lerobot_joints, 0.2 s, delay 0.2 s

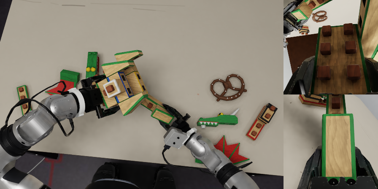R joints -34 -62 55 -6 21 -16 -2, 312 -72 94, 68 71 -20, 66 -47 58, 31. L joints -104 79 -58 -18 101 -54 28, 304 54 264, 46 -68 -57, 89 37 27, 65. Camera 99 -30 919, 30 3 -95, 9 -100 0
{"right_j1.pos": -34.2, "right_j2.pos": -62.4, "right_j3.pos": 54.7, "right_j4.pos": -6.5, "right_j5.pos": 21.2, "right_j6.pos": -16.3, "right_j7.pos": -1.8, "right_grip.pos": 38, "left_j1.pos": -104.1, "left_j2.pos": 79.0, "left_j3.pos": -58.0, "left_j4.pos": -17.6, "left_j5.pos": 101.1, "left_j6.pos": -54.2, "left_j7.pos": 27.5, "left_grip.pos": 80}

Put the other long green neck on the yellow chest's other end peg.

{"right_j1.pos": -30.3, "right_j2.pos": -75.4, "right_j3.pos": 51.7, "right_j4.pos": -16.5, "right_j5.pos": -2.9, "right_j6.pos": -28.1, "right_j7.pos": -10.4, "right_grip.pos": 0, "left_j1.pos": -107.7, "left_j2.pos": 70.8, "left_j3.pos": -58.4, "left_j4.pos": -13.6, "left_j5.pos": 92.1, "left_j6.pos": -61.2, "left_j7.pos": 14.1, "left_grip.pos": 30}
